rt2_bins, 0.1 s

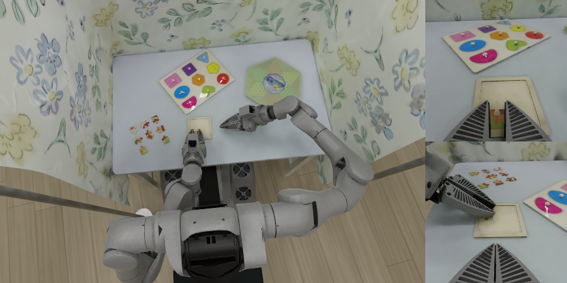R 433 -91 39, 6 78 -62, 100 -8 -1, 0. L 426 33 19, 79 -8 -61, -9 -100 0, 22. Camera -11 -11 1272, 29 -2 -96, -10 -99 -1

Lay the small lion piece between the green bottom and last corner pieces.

0 128 128 128 128 128 128 255 128 128 132 128 128 128 216
